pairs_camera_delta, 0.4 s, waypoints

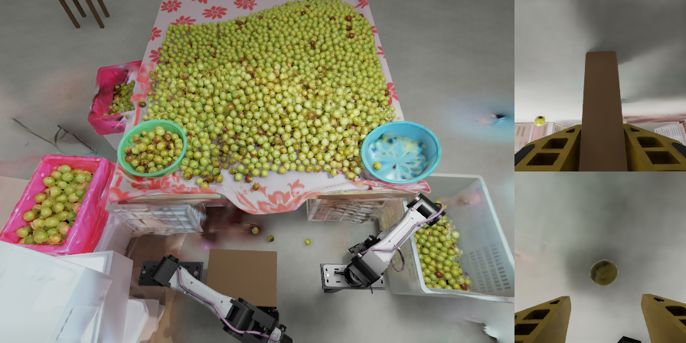R 464 407 1250, 2 48 88, 45 78 -44, 58. L 38 563 1162, 3 -17 98, -100 -3 3, 28. Camera 1364, -1 -48 -88

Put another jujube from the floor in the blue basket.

R: position x=-2 y=+28 z=+46 rotation rx=+0.2 ry=+0.2 rz=-0.2 grip=+1 | L: position x=+1 y=+2 z=+0 rotation rx=-0.8 ry=+0.1 rz=+0.1 grip=-11
